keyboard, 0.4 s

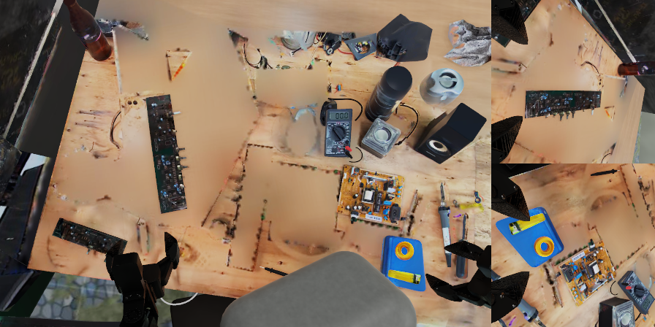R 421 1096 64, -43 83 35, 63 0 78, 69. L -225 1091 124, -13 61 78, 98 0 17, 92. Camera 1220, 0 97 25, 100 0 0

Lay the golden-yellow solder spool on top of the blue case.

esc
